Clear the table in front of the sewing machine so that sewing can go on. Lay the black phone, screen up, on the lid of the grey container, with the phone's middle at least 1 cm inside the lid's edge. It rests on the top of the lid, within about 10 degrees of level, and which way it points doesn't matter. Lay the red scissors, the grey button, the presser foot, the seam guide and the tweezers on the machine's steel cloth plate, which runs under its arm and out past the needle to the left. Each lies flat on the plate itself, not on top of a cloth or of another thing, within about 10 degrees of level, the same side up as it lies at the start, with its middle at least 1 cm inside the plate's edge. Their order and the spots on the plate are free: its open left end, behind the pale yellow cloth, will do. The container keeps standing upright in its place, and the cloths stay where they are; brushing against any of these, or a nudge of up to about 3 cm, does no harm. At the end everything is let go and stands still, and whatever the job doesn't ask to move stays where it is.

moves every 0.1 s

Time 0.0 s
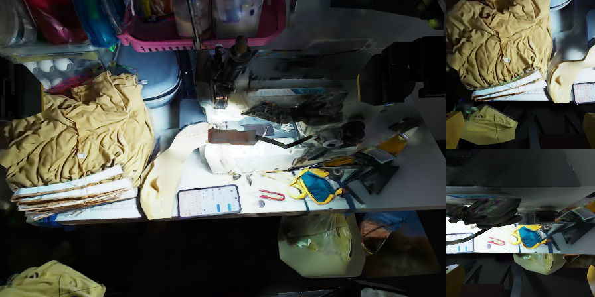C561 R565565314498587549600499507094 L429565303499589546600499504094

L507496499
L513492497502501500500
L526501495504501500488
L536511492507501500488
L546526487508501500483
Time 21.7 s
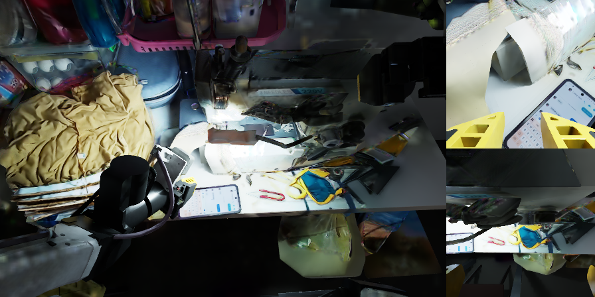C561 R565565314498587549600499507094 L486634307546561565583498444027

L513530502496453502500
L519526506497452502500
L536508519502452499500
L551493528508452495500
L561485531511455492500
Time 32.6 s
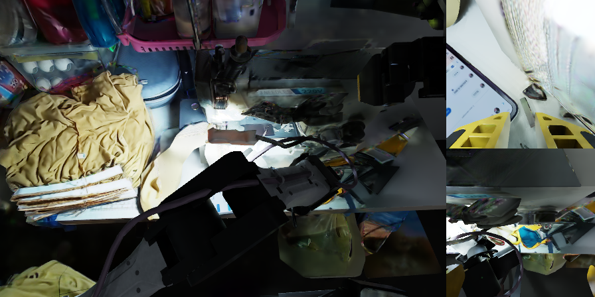C561 R565565314498587549600499507094 L517651313449571548569500572018

L498513498
L499513499
L499513499
L498511499
L498506499
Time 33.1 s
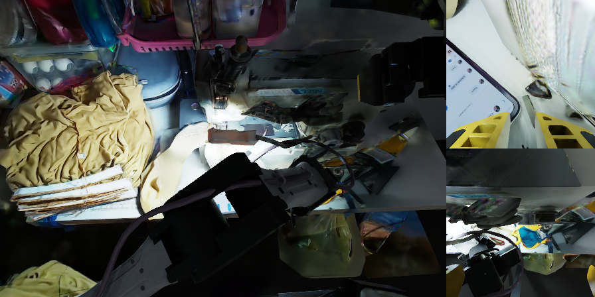C561 R565565314498587549600499507094 L517654312448572546568502573018

hold
hold
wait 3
L502500502500499499500
L505501503499498498500
L505503505497497497500
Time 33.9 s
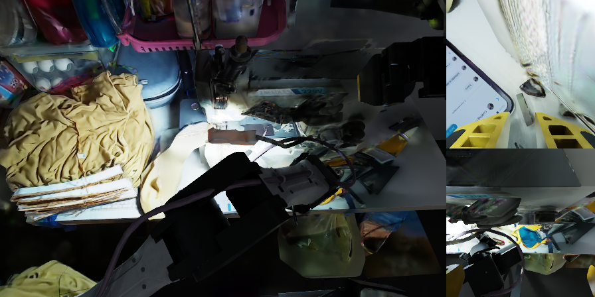C561 R565565314498587549600499507094 L518654313449573546567500574018

L503505504496496498500
L500506502497497499500
L499507500
L499505498
L499503498
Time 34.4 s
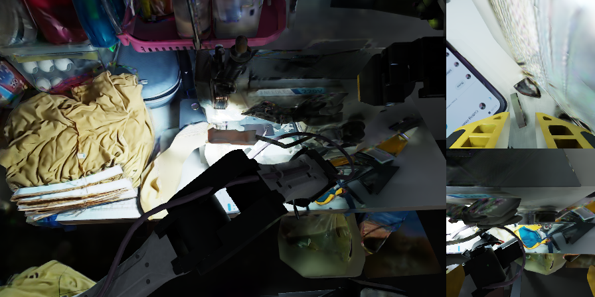C561 R565565314498587549600499507094 L519656314449575542564501576018

L499502499
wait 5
L498506500500500499500
L497511500
L494512498
L493511498
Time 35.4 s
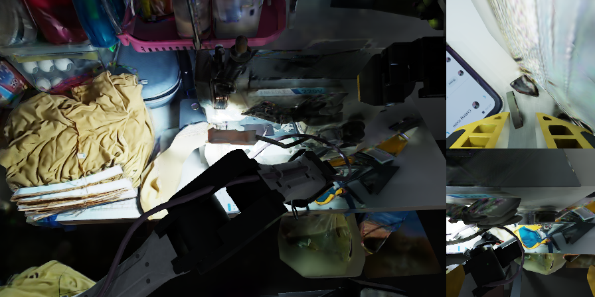C561 R565565314498587549600499507094 L519658315451576543564498577018

L494508498
L494506498
L495503498
L495503497
L495503497
L495503498
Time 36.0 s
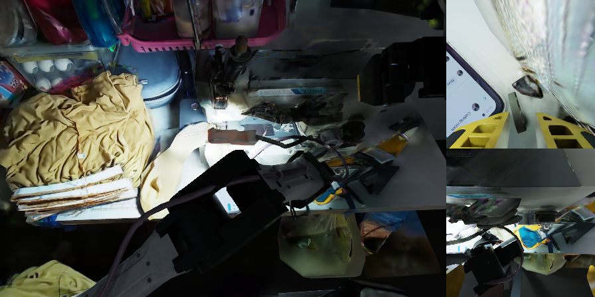C561 R565565314498587549600499507094 L518659315450576542564499577018

L497501499
L498501499
L498501499
L498501499
hold
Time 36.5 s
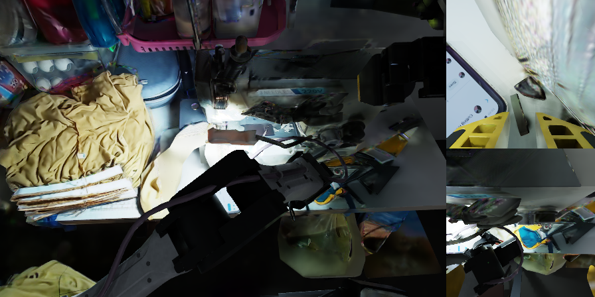C561 R565565314498587549600499507094 L518659315449575542564500577018

hold
L498501497498501500500
L497501496497500501500
L497500494496500501494
L499500493496499500494
L499500493496499499500
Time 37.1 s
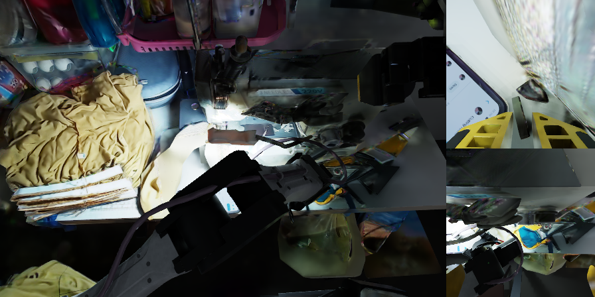C561 R565565314498587549600499507094 L517659314448574543565501576014

L500501494496499499500
L500501494497499499487
L501500495497499498487
L501500495497499498495
L501500495497499498495
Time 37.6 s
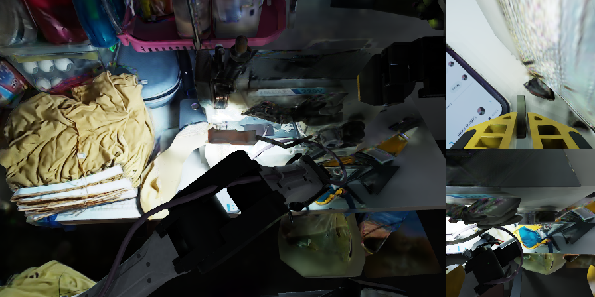C561 R565565314498587549600499507094 L516660314448574543566502575006

L501500496497499498495
L506491498499499496495
L511482499501499494495
L514475501502499493495
L517468503505500493495
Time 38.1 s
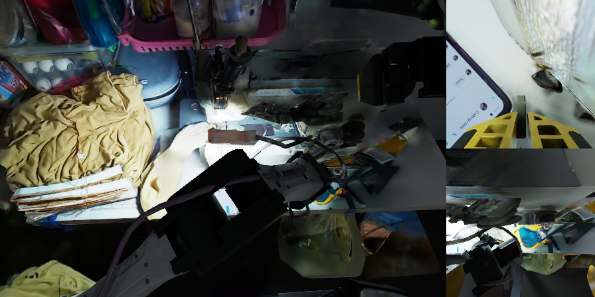C561 R565565314498587549600499507094 L517659311449578537564505577006

L516461504506501496495
L514456504507501499495
L515460509509501498495
L517468512511501495495
L517473512511502495495
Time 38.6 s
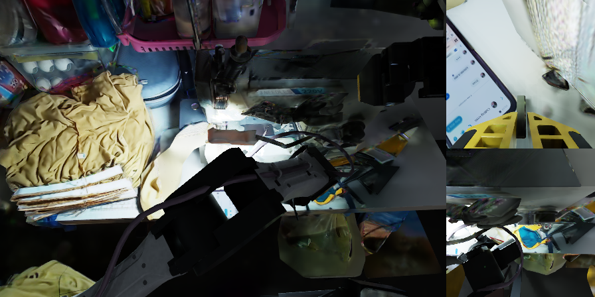C561 R565565314498587549600499507094 L516655310447579532563510577006

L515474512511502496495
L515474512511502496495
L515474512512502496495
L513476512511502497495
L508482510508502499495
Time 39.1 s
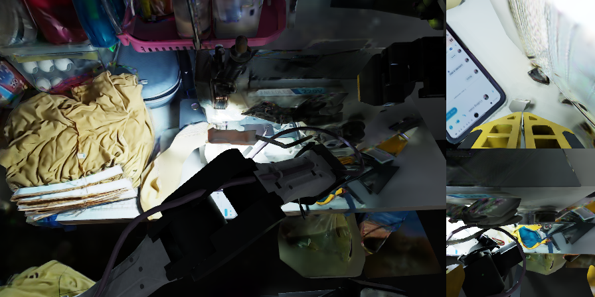C561 R565565314498587549600499507094 L520650311451579537563503577000

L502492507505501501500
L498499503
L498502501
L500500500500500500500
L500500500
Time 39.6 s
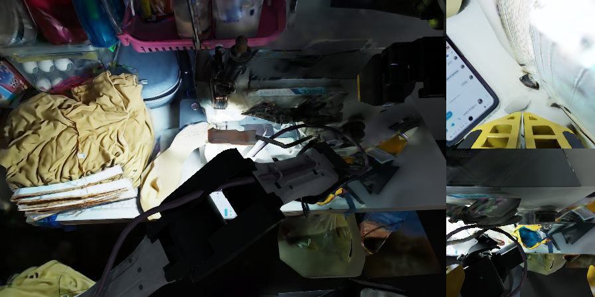C561 R565565314498587549600499507094 L521647313451577542564499577000

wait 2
L506496495500503500500
L511492490500506500500
L513492488499513499514
L512494488499519499511
L505499491498526501518
L498505492497531505510
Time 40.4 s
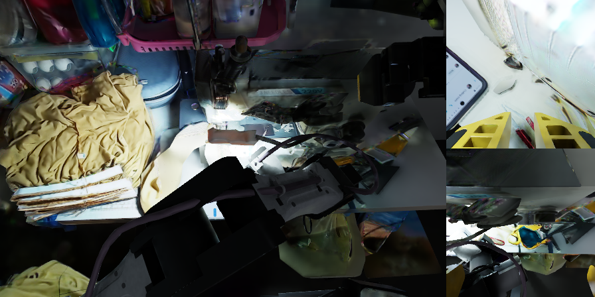C561 R565565314498587549600499507094 L527645310466578553577491563019

L493509492496534509516
L492510491496536511512
L494510491497537511517
L495509489498538512512
L496510488498538512506
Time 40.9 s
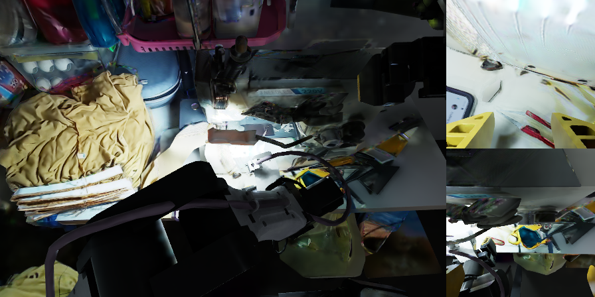C561 R565565314498587549600499507094 L528647309491575565596489526044

L497512486498538512500
L498513486499539512500
L498514485499539511500
L497514485500539511500
L498514485500539510500
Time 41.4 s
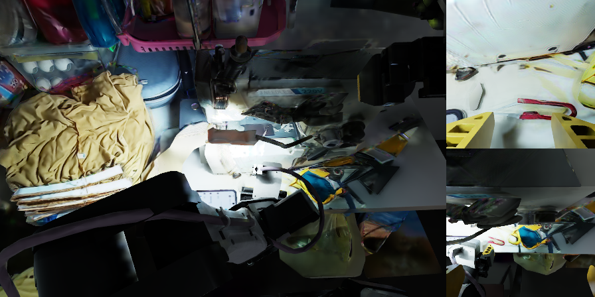C561 R565565314498587549600499507094 L530648305518571568598492482044

L497514486501539509500
L496513488502539508500
L496512487502539507500
L498511487502540506500
L499509488503540504500
